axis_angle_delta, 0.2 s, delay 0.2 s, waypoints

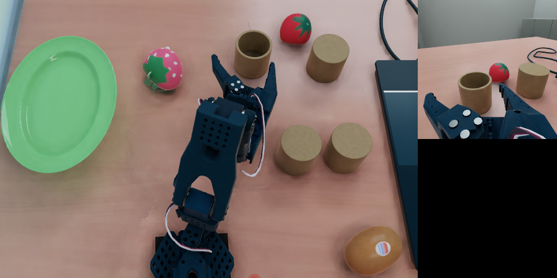R 263 -112 68, 91 -41 -7, -42 -91 -2, 78. Camera -151 -12 650, 45 -3 -89, -5 -100 0

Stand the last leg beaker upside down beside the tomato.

position: 1.0 -0.1 -1.0; rotation: 0.39 0.80 -0.45 0.4; gripper: 7.9
